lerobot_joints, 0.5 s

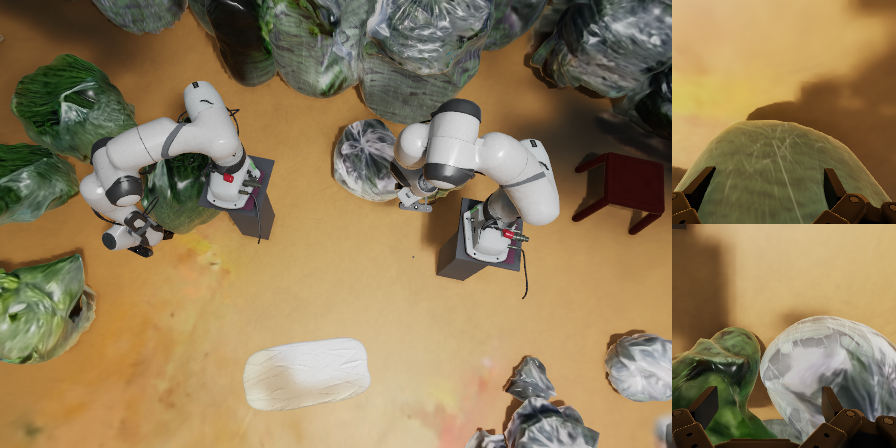R joints 106 45 -26 -140 -149 175 50, 130 -201 386, 34 3 -94, -9 100 0, 88. L joints 128 89 -5 -86 -26 148 -16, -176 844 128, 48 -12 -87, 21 98 -1, 88. Camera -595 -11 1901, 32 5 -95, 20 -98 2
{"right_j1.pos": 105.7, "right_j2.pos": 44.6, "right_j3.pos": -25.6, "right_j4.pos": -139.8, "right_j5.pos": -149.0, "right_j6.pos": 175.2, "right_j7.pos": 50.3, "right_grip.pos": 100, "left_j1.pos": 128.0, "left_j2.pos": 88.9, "left_j3.pos": -4.6, "left_j4.pos": -85.6, "left_j5.pos": -26.4, "left_j6.pos": 148.2, "left_j7.pos": -15.9, "left_grip.pos": 100}

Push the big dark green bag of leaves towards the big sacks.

{"right_j1.pos": 105.7, "right_j2.pos": 44.6, "right_j3.pos": -25.6, "right_j4.pos": -139.8, "right_j5.pos": -149.0, "right_j6.pos": 175.2, "right_j7.pos": 50.3, "right_grip.pos": 100, "left_j1.pos": 127.5, "left_j2.pos": 87.3, "left_j3.pos": -6.4, "left_j4.pos": -90.3, "left_j5.pos": -27.3, "left_j6.pos": 149.0, "left_j7.pos": -15.1, "left_grip.pos": 100}
